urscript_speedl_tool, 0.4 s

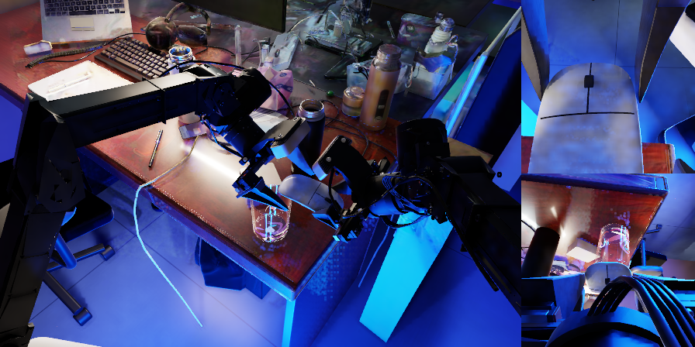R 114 480 415, -58 67 46, -56 8 -82, 58. L 61 476 447, 71 56 -43, -55 7 -83, 87. Camera 631, 0 71 71, 100 0 0

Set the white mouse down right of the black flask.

speedl(in_tool([0.046, -0.062, -0.014, 0.45, 0.05, 0.47]), a=5) # right
rq_move(120) # right
speedl(in_tool([-0.056, 0.022, -0.133, 0.10, -0.02, -0.11]), a=5) # left
rq_move(0) # left
